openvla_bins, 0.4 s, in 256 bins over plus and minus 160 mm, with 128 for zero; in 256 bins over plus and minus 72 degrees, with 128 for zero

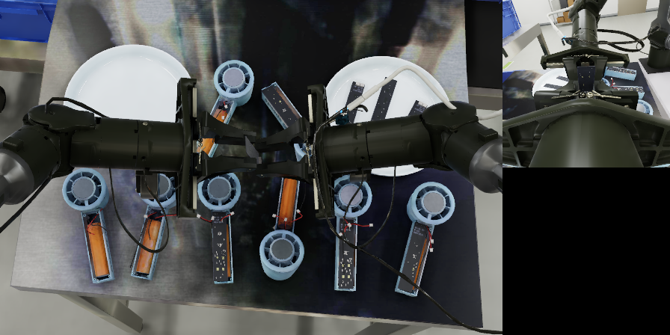R 19 -12 771, -94 11 31, -4 -97 22, 19. L -8 -19 734, 95 5 31, 2 98 -21, 19. Camera 859, 1 -35 -94

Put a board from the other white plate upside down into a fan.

128 128 128 128 128 128 45 128 128 129 128 128 128 44
